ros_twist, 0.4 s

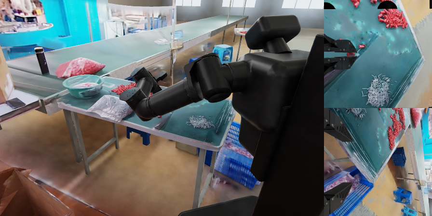R 364 -222 105, 78 15 -61, 18 -98 -1, 108. L 513 241 58, 12 -53 -84, -97 -23 1, 10. Camera -545 532 635, 85 -21 -47, -23 -97 1

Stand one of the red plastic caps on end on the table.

right_twist: {linear: {x: 0.000, y: 0.000, z: 0.000}, angular: {x: 0.00, y: 0.00, z: 0.00}}
right_gripper: {position: 0.108}
left_twist: {linear: {x: 0.053, y: 0.024, z: 0.003}, angular: {x: 0.57, y: 0.06, z: -0.45}}
left_gripper: {position: 0.000}
